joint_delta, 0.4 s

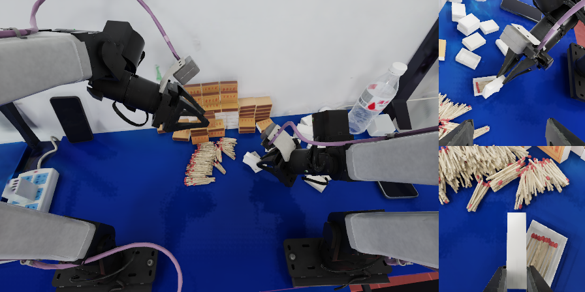R joints 1 71 12 3 -41 -39, 221 -116 49, 41 66 -63, 82 -57 -6, 12. L joints -13 80 58 -50 57 46, 237 31 211, -2 -86 -52, -93 -18 33, 47. Camera -84 -5 540, 60 0 -80, -3 -100 -2

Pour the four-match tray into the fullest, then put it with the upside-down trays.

R498504513500497500499 L500500500500500500501
